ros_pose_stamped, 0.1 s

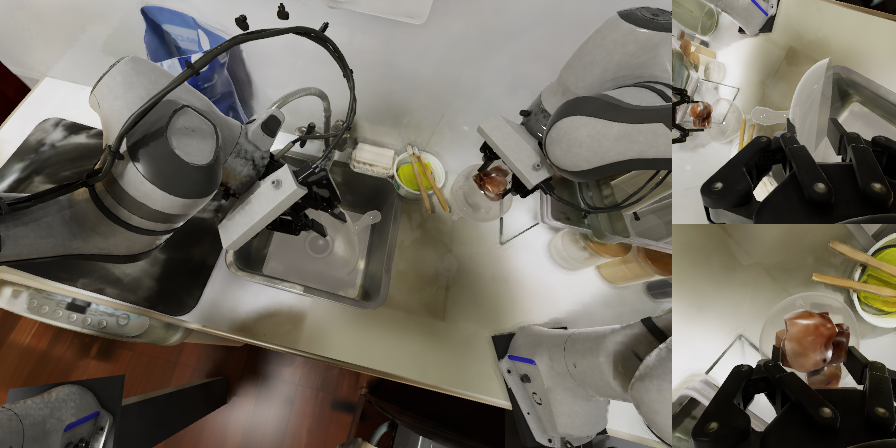R 364 -412 336, -4 1 -100, 93 37 -3, 70. L 274 -45 398, -24 -67 -70, -26 74 -62, 40. Camera 73 2 885, 38 -10 -92, -12 -99 6
right_pose: {position: {x: 0.3643, y: -0.4117, z: 0.3362}, orientation: {x: -0.561, y: -0.828, z: 0.008, w: 0.017}}
right_gripper: {position: 0.0705}
left_pose: {position: {x: 0.2744, y: -0.0451, z: 0.3980}, orientation: {x: 0.082, y: -0.919, z: 0.351, w: 0.161}}
left_gripper: {position: 0.0398}

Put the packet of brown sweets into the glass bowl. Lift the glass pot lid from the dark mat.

right_pose: {position: {x: 0.3729, y: -0.4209, z: 0.3242}, orientation: {x: -0.586, y: -0.810, z: 0.000, w: 0.002}}
right_gripper: {position: 0.0305}
left_pose: {position: {x: 0.2703, y: -0.0743, z: 0.4062}, orientation: {x: 0.071, y: -0.904, z: 0.374, w: 0.195}}
left_gripper: {position: 0.0023}
